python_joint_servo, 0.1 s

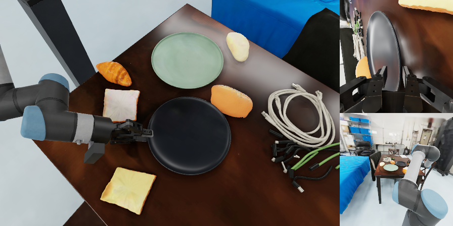R joints -214 -28 66 -140 -33 15, 864 -169 35, 57 63 -53, -36 -40 -85, 28. Camera 1078 -294 652, -30 33 -89, 75 67 0
arm.servo_j([-3.732, -0.496, 1.156, -2.450, -0.574, 0.262])
arm.gripper.move(0.028)

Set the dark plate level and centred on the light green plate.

arm.servo_j([-3.723, -0.484, 1.143, -2.461, -0.577, 0.277])
